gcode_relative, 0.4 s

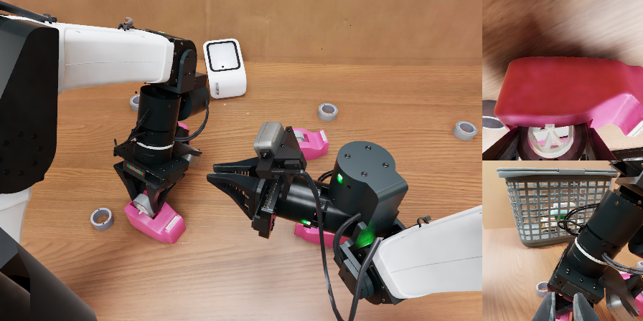R 246 7 179, 32 95 -1, 95 -32 -1, 12. L 282 135 57, -38 23 -90, -52 -86 0, 41. Camera -22 -31 545, 63 1 -78, 2 -100 0

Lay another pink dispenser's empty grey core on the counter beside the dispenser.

T1 G91 G1 X0.0 Y0.0 Z0.0 A0.0 B0.0 C0.0 S12.1
T2 G91 G1 X0.1 Y0.0 Z-0.4 A0.0 B0.0 C0.0 S56.2
